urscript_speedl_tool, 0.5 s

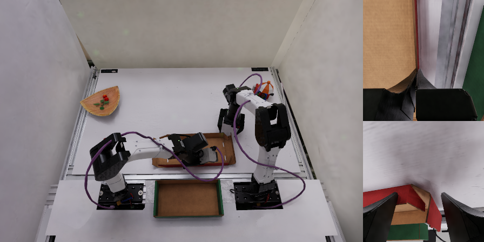R 226 917 475, -2 99 -10, 97 -1 -26, 73. L 36 913 306, 41 91 2, 3 1 -100, 2. Camera 937, -1 86 51, 100 1 0

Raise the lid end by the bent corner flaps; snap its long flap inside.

speedl(in_tool([0.001, 0.007, 0.008, 0.21, -0.01, -0.03]), a=5) # right
rq_move(43) # right
speedl(in_tool([0.000, 0.004, 0.000, -0.03, -0.01, 0.03]), a=5) # left
rq_move(255) # left
